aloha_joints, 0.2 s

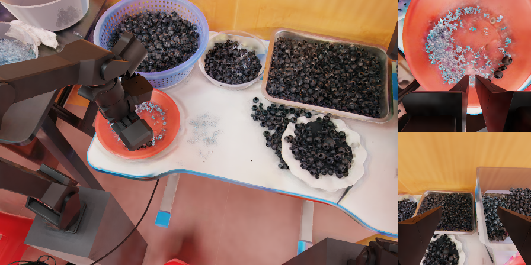R joints 0 68 75 -44 1 -1, 349 -309 298, 79 -2 -61, -1 -100 2, 86. L joints -17 80 45 -51 -1 22, 216 242 42, 8 0 -100, -64 -77 -5, 7. Camera -123 -3 712, 47 10 -88, 21 -98 0
[-0.299, 1.390, 0.783, -0.889, -0.023, 0.391, 0.08, -0.003, 1.195, 1.301, -0.761, 0.014, -0.016, 1.00]

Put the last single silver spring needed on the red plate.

[-0.302, 1.410, 0.751, -0.834, -0.028, 0.385, 0.00, -0.003, 1.195, 1.301, -0.761, 0.014, -0.016, 1.00]
